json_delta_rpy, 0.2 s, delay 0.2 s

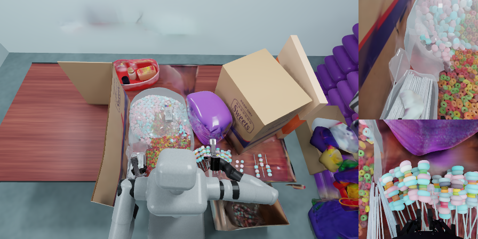R 294 -233 110, 44 -2 -90, -4 -100 0, 11. L 211 276 107, 67 22 -71, 30 -95 0, 70. Camera -140 4 1467, 48 -1 -87, 1 -100 2

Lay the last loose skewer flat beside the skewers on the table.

{"right": {"position": {"x": 0.0, "y": -0.1, "z": -10.0}, "grip": 0.17}, "left": {"grip": 1.00}}
